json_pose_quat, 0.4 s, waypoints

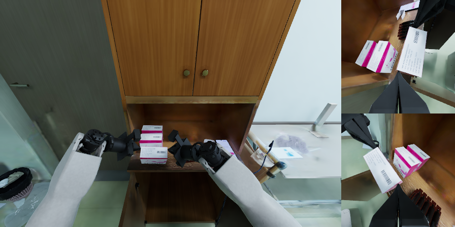R 574 64 128, 54 67 -50, 83 -54 17, 0. L 579 210 135, 46 -58 -67, -89 -31 -35, 0. Base. Camera 151 62 582, 86 0 -51, 0 -100 0
{"right": {"position": [0.574, 0.064, 0.128], "rotation": [0.170, -0.739, -0.451, -0.470], "gripper": 0.000}, "left": {"position": [0.579, 0.210, 0.135], "rotation": [0.084, 0.703, -0.582, 0.399], "gripper": 0.000}, "base": [0.000, 0.000, 0.000]}

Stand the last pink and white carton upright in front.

{"right": {"position": [0.580, 0.093, 0.111], "rotation": [0.176, -0.738, -0.451, -0.470]}, "left": {"position": [0.583, 0.240, 0.114], "rotation": [0.085, 0.703, -0.583, 0.398]}, "base": [0.000, 0.000, 0.001]}
